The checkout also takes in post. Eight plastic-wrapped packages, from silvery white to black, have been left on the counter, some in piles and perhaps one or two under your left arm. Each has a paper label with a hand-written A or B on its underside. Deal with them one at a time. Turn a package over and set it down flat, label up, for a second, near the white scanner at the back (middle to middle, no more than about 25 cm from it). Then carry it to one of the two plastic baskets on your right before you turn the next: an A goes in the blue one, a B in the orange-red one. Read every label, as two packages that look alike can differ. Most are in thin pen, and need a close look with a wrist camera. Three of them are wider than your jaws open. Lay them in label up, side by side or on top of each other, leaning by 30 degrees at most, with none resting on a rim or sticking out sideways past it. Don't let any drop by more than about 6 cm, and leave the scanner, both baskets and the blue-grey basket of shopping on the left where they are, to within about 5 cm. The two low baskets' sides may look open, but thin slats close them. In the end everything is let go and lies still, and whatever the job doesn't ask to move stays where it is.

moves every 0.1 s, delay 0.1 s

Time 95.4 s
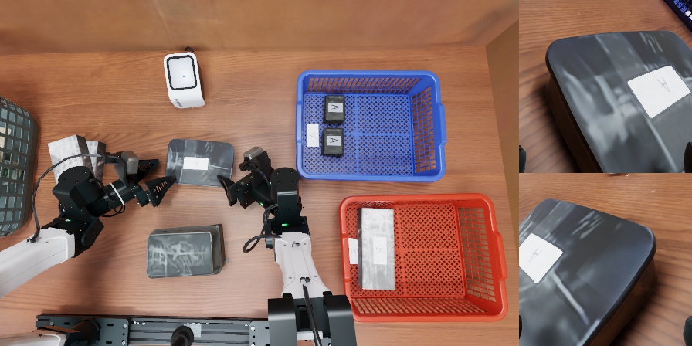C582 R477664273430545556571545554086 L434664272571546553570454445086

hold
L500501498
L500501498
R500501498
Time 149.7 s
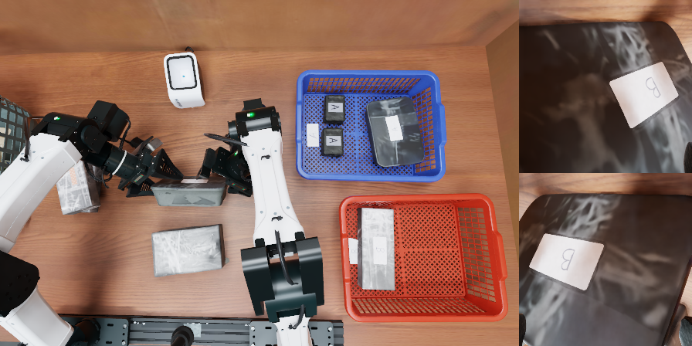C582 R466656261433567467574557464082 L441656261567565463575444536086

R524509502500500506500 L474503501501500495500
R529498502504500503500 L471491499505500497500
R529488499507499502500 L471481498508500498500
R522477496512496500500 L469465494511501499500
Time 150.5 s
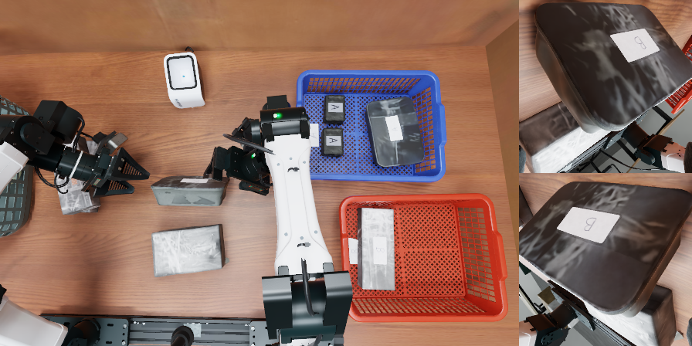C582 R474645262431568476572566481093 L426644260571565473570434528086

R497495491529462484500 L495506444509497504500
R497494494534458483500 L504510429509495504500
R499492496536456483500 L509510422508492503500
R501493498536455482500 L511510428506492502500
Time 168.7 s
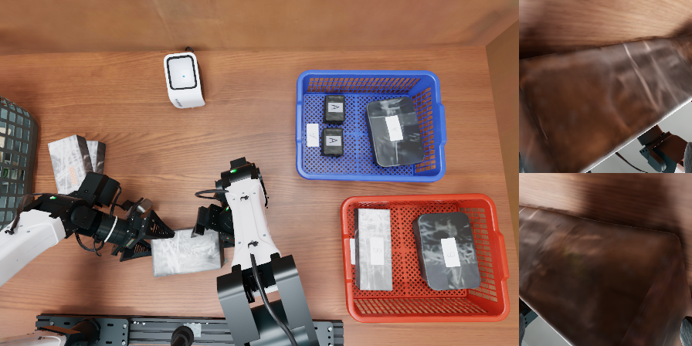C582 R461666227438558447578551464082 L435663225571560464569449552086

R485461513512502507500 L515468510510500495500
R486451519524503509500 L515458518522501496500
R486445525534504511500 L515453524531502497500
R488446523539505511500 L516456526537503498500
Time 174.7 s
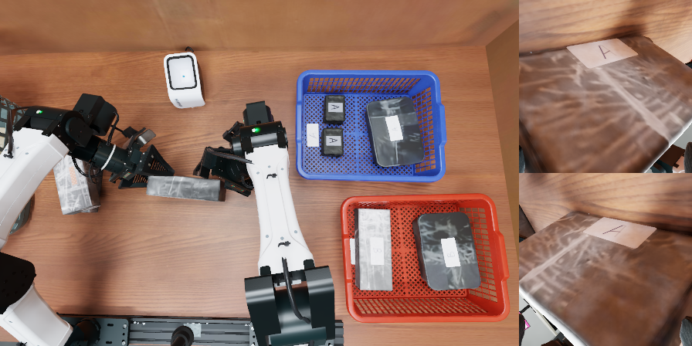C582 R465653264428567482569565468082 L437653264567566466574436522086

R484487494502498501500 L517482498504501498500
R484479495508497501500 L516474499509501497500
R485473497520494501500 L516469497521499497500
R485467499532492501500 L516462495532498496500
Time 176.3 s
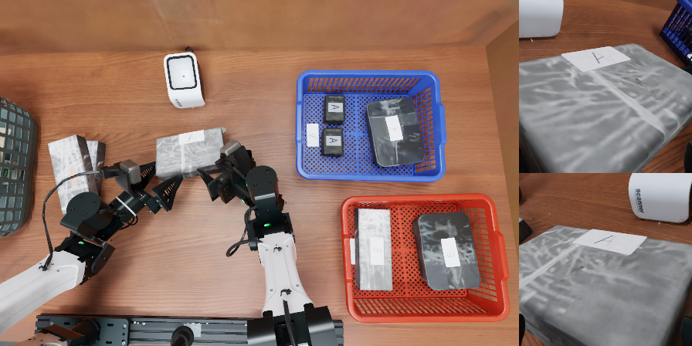C582 R466656276428536559569535563082 L440657270559537572580460455086

R488522479504489502500 L508521489507504506500
R492517481500491501500 L506511491505505504500
R501509486499492501500 L497504492503505502500
R509506492499492501500 L488502493502505502500
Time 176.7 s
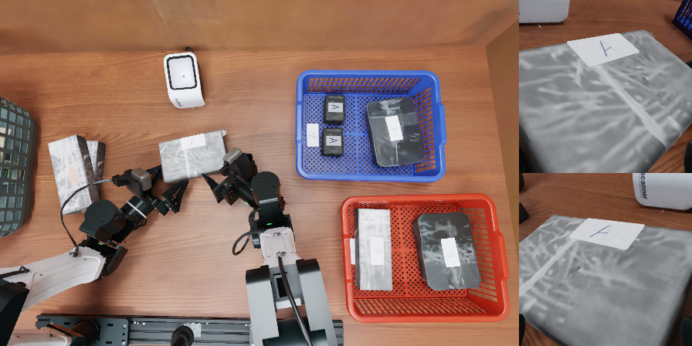C582 R466663276425532558566530569082 L440665270557534575582466453086

R513504496498493501500 L482501493501505502500
R516499502500495501500 L477500494500504502500
R512493505502497500500 L483499494500503502500
R507494503501497500500 L490497493499503501500
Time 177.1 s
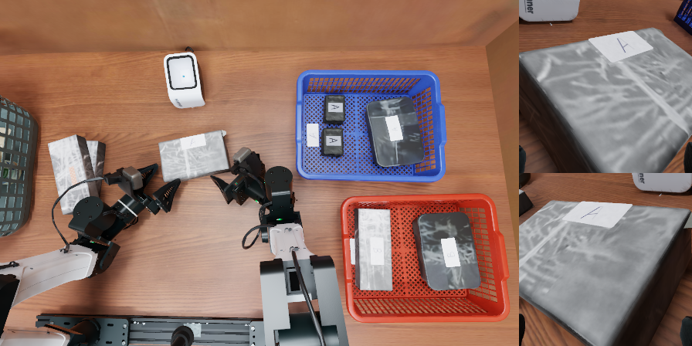C582 R471666275422534553562535570082 L434666270559535573580465451086

R503494501500498499500 L497493493
R502492501 L497490494500502501500
R502491502502499499500 L497489496
R502489502503499499500 L497489497
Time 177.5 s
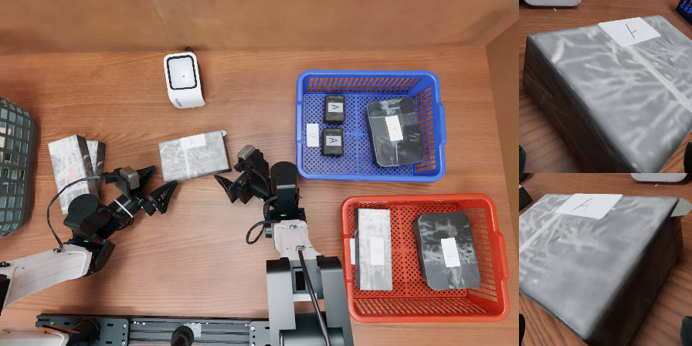C582 R473667275421536550561538569082 L433667269561538570579463451086

R501487503504500499500 L498490498503500501500
R500487503505500500500 L498491497503500502500
R500486503505500500500 L498491498503500502500
R500486503505500500500 L498490498503500502500
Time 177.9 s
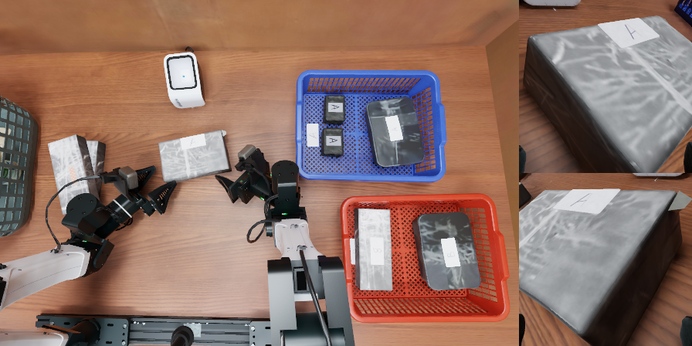C582 R473668275421537549561539569082 L432666269561538569579462451086

R500487503505500500500 L498493498
R500490502504500500500 L498498498
R500495501 L499501498
hold
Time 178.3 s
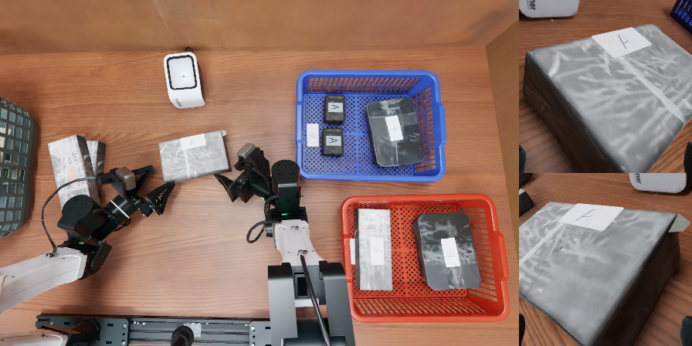C582 R473664276421535550561536571082 L432664269561537570579464450086

hold
hold
hold
hold
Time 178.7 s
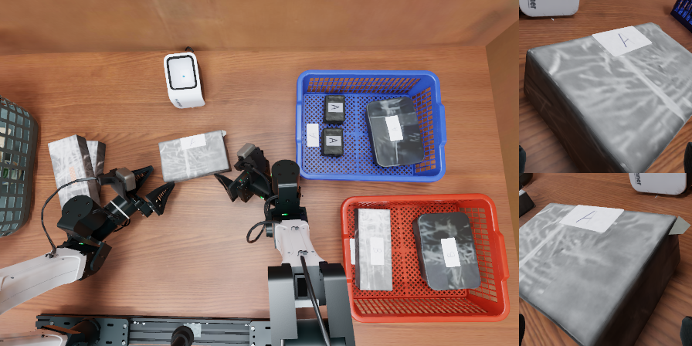C582 R473664276421535550561536571082 L432664268561537570579465450086

hold
hold
R499503501500499499500 L502502501500499499500
R498504503500497499500 L504504502500497499500
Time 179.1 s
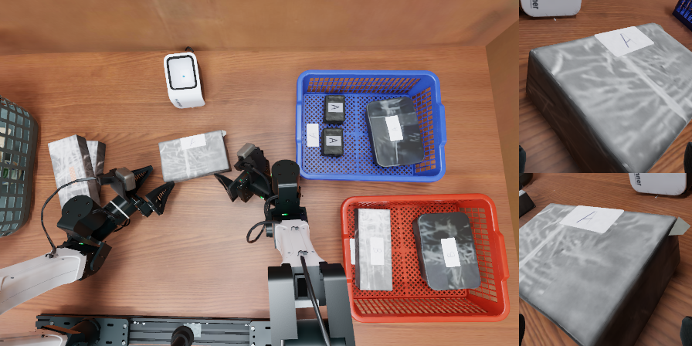C582 R473664276421535550561536571082 L432664269561537570579465450086

R492506505500496500500 L510506504500495499500
R486506507500494500500 L517511504498494499500
R478509500498495500500 L525513503496496499500
R472513492496496500500 L527509506497496499500
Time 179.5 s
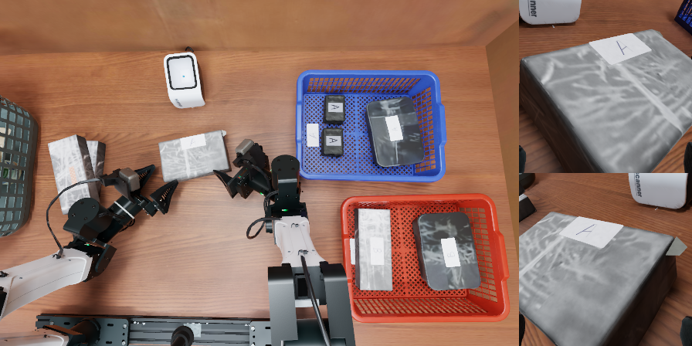C582 R472662278420534550560533573082 L435664269558536573581467452086

R470514487495497500500 L525501509499496498500
R476516488493500499500 L521501509499497498500
R485514489491501499500 L515498507498498498500
R486508486491499500500 L515492505498500498500
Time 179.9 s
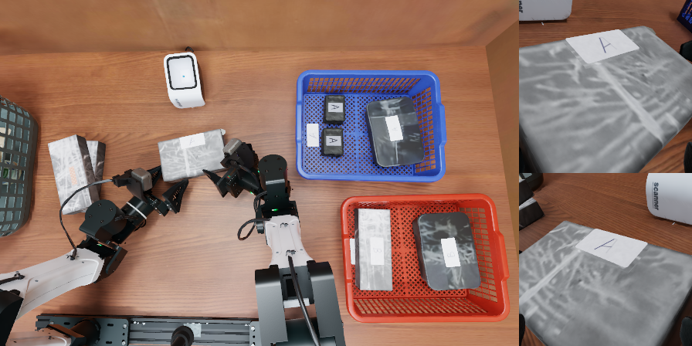C582 R466660279420532550559529576082 L440665270554537575584468456086

R486497482485499499500 L514480501492503496500
R486486478480499499500 L515466497488505493500
R486473478474501497500 L515453495482506488500
R487464481470502496500 L516444496477506484500
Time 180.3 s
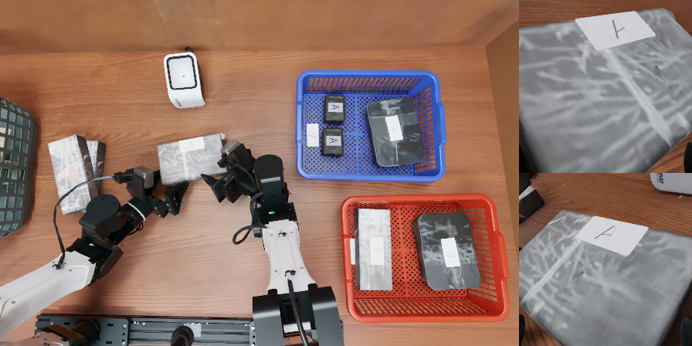C582 R466660273422544544561541567082 L439665266551553568586464464086

R486459485468503496500 L517438498473507481500
R486458489467504497500 L518437500471507480500
R487466490465505497500 L519445499468507479500
R487472489463506497500 L520452497466507480500
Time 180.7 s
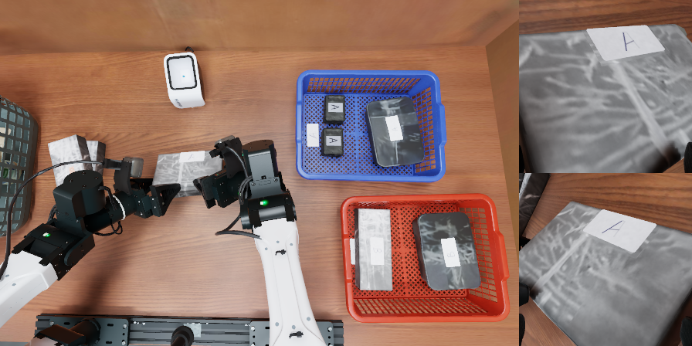C582 R465649266427565523568561541082 L439655261555573540583447482086

R487484489461506497500 L520464497464507481500
R487499489458506497500 L520478497462506482500
R487512487456506498500 L520489497461506483500
R487516487456506500500 L519494498461505484500
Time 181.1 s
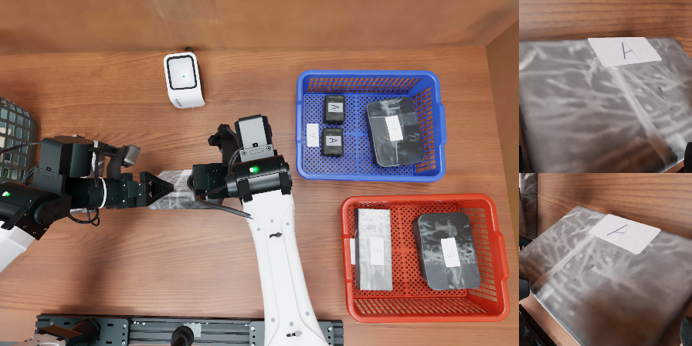C582 R466642261432573498573568506082 L439647257561579502579439508086

R487518487459506502500 L519500500465504485500
R487520489461506503500 L519505502469504485500
R487521493471506504500 L519508505479503486500
R487523498480506505500 L519512507488501486500
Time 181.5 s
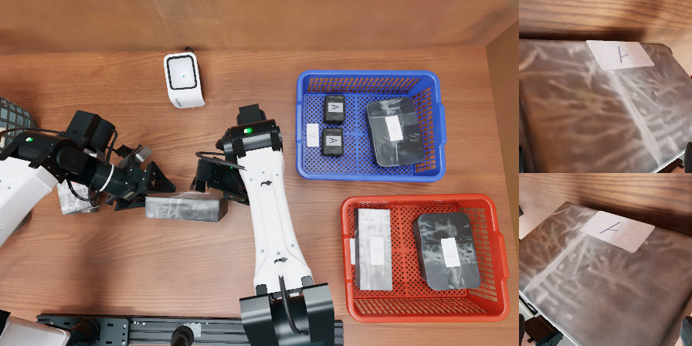C582 R466648256434569470575560474082 L439650254562571467578447533086

R486521499487505506500 L518511508495500487500
R485520499490504507500 L516514506497499489500
R484518497491503507500 L515515505497499491500
R484519494490502507500 L514516502496500492500
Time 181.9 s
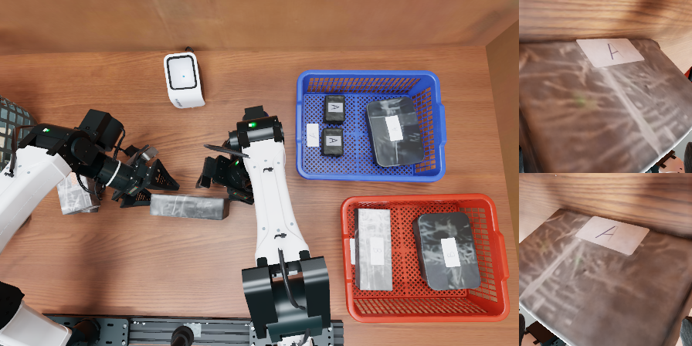C582 R467653257434568468575558468082 L440653255565566464576445535086

R488517493490502506500 L509515500496500492500
R493517493491501506500 L504514500496500492500
R503517493492501506500 L494512500497500493500
R513518494493500505500 L485511500498500494500
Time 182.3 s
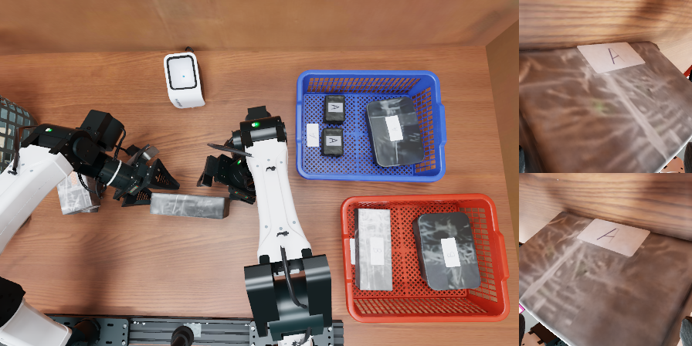C582 R467654257432566469573560467082 L440654255567565464575443535086

R518511493497499504500 L481504500501500495500
R523503493500500502500 L477496499503499496500
R519488490505498501500 L478480498508500497500
R515471487511496500500 L477463497513501498500
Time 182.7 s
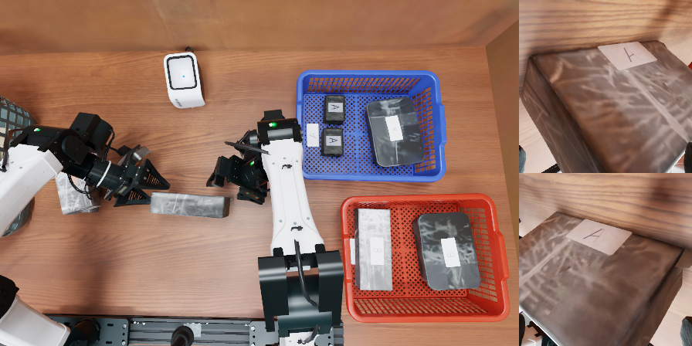C582 R472655257429564470570563466082 L434655255569564465573441534086

R510466482517489498515 L470455500515500500500
R508471475518484496515 L463460501514500501500
R506486468519474492507 L458478504515498509500
R504496464520467489500 L457489509518496516500
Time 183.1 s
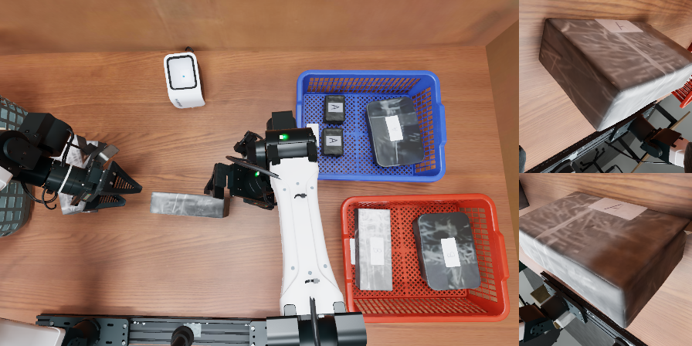C582 R476642253432570478573567486096 L422642254569568474573437528086

R500500466523459487500 L453493510523493525500
R499501470525455486500 L447497509525489532500
R499503479525453485500 L440500508525485537500
R499504484525452485500 L436503508524482539500
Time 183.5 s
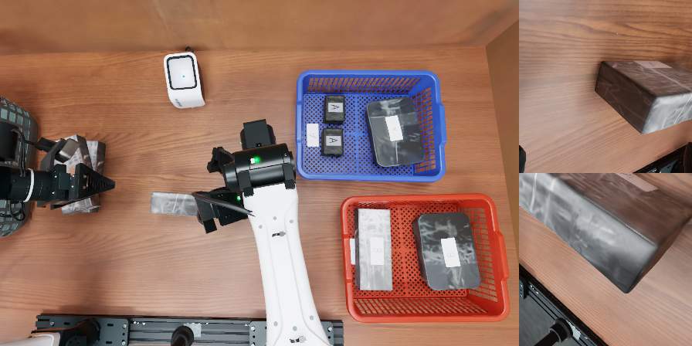C582 R474639245450583475577556532096 L408638258551586503585449514086

R496505494524451484500 L433504507523480540500
R493503503525450485500 L432504507523479540500
R487502514525450485500 L437504505520481535500
R484504519524450484500 L443503503517482531500
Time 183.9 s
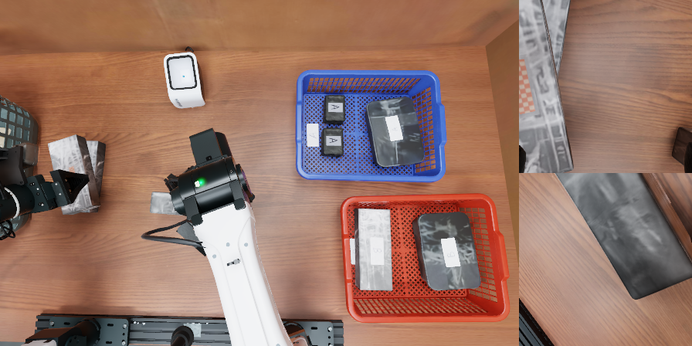C582 R470638242474594480555532577096 L390638262513591540597479516086

R480509525521454484500 L459503501510487522500
R479517528517458483500 L472503499504491515500
R485519525512469485500 L483502500502494509500
R490517519508478487500 L489501501501496505500
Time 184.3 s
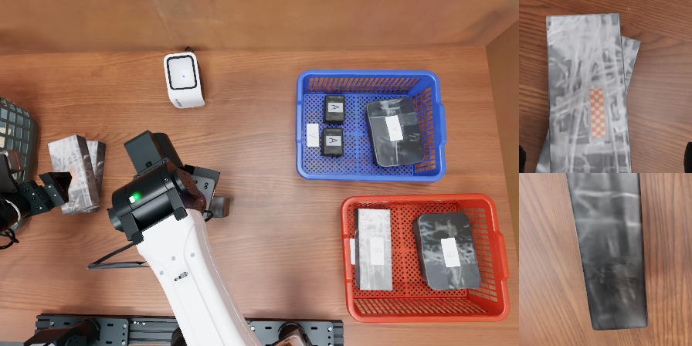C582 R462637249491599495517507598096 L380639263489585552597497525086

R496513512504487491500 L493500502501498503500
R498512508502492493500 L495499503
R498512505500495494500 L496499503
R497512503499497495500 L497500503
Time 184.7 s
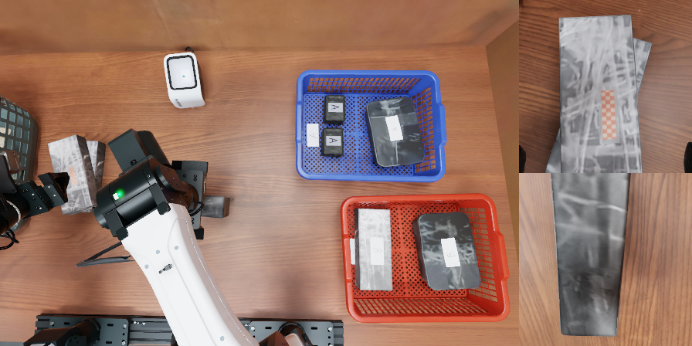C582 R461638252497600500505500600096 L378639263486584552596500527086

R497512502499497495500 L497500502
R497512501499498495500 L498501501
R498511501498498496500
R499506501
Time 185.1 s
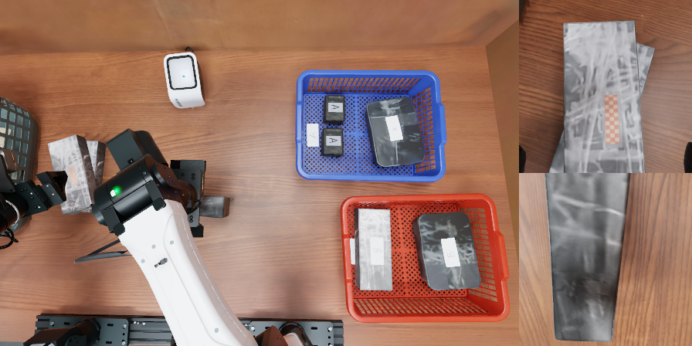C582 R460640252500600500502500600096 L378638263485583553596500528086

hold
hold
hold
hold
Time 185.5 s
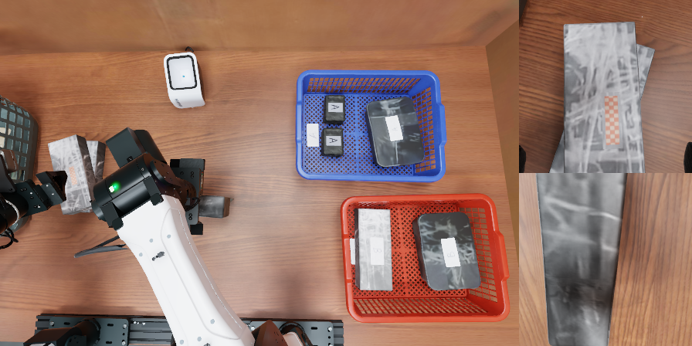C582 R460641253501600500502500600096 L377638263485583553596500528086

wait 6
R498502499
R497504498500501500500
R493508495500502500500
R491513492500504500500
R489519490499506500500
R490521488498507499500
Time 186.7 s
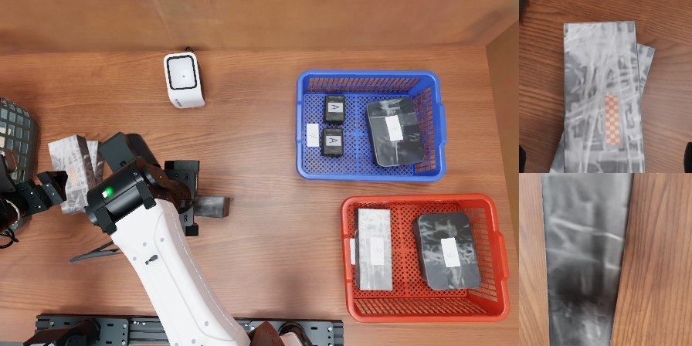C582 R457643252500600501501499600096 L377639263485583553596500528086

R493523489498507499500
R495527490498507498500
R500532491497506498500
R502534493497505498500
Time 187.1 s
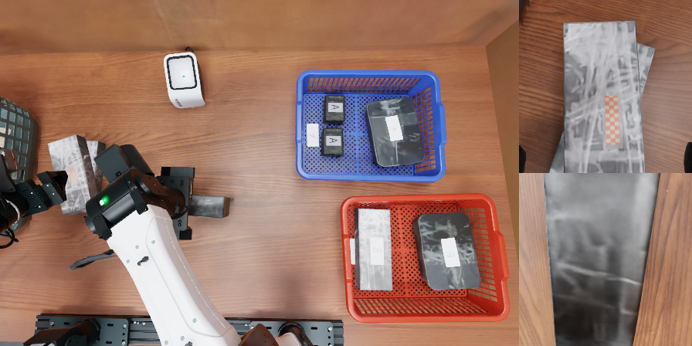C582 R453649251499600502504498600096 L377639263485583553596500528086

R505531494497504498500
R505526494497504498500
R505518494498503498500
R505512494498503498500
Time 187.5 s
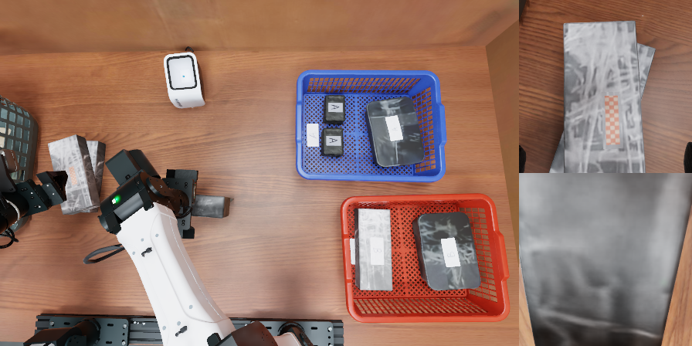C582 R452656250500600501505499600096 L377639263485583553596500528086

R505509494498503498460
R505508495498503498460
R505508495498503498460
R505508496498503499460
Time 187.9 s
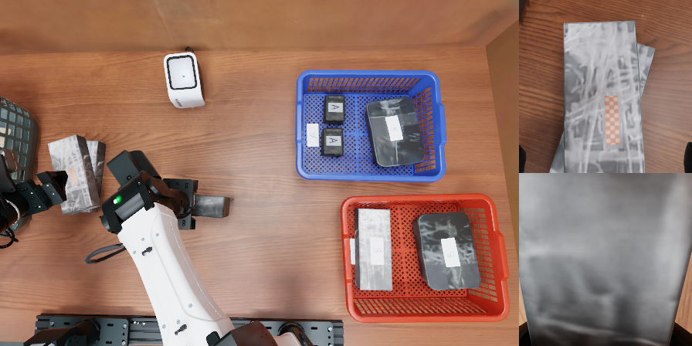C582 R452657250500600501505499600053 L377639263485583553596500528086

R504507496498503499460
R504507495498502499460
R504507495498502499460
R504507495498502499460
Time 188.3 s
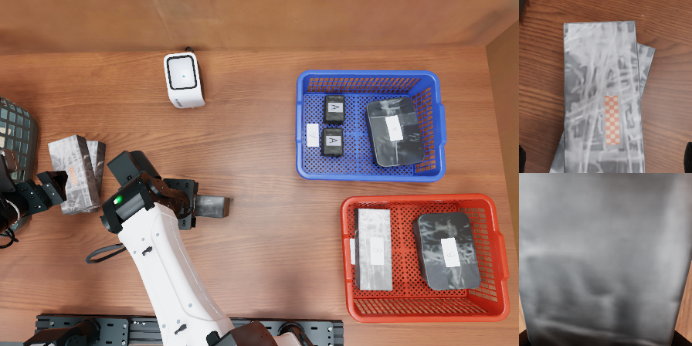C582 R452657250500600501506499600048 L377639263485583553596500528086

R504507495498502499490
R504507495498502499490
R504507495498502499490
R504507495498502499490
R504507495498502499490
R504507495498502499490
R504507495498502499490
R504507495498502499490
R504501495498502499490
R504495495498502499490
R506482497498503499490
R507469499499503499490
R514458509504506500490
R519451521509508502490
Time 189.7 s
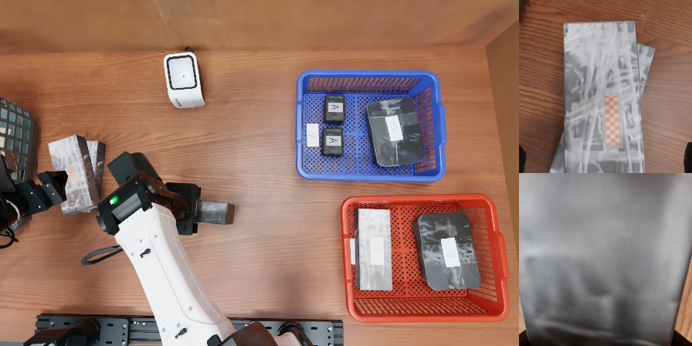C582 R455653247504600496507504600048 L377639263485583553596500528086

R539445528513513500490
R554437536517518499490
R567431541521521498490
R573431543523523496490
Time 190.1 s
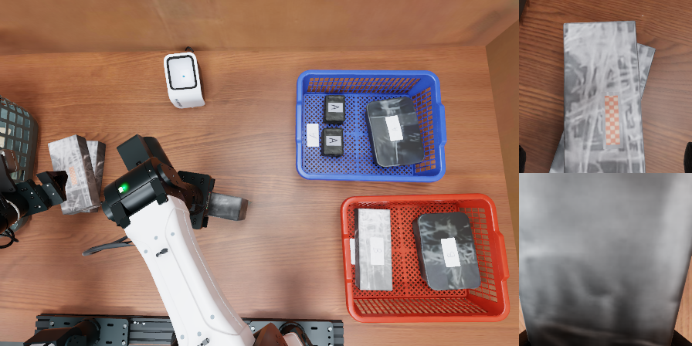C582 R467643253508600499520499598048 L377639263485583553596500528086

R578438541523524494490
R582444540523524492490
R585450538522525490490
R587452537522526489490
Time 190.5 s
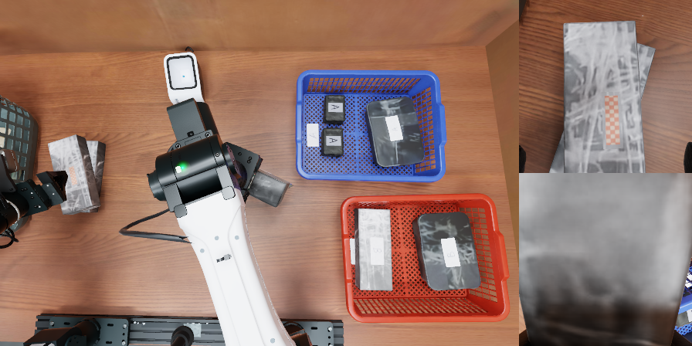C582 R491631265517598512542481589048 L377639263485583553596500528086

R589457537522527488490
R591464536521528487490
R592475538519528485490
R592485537517529484490
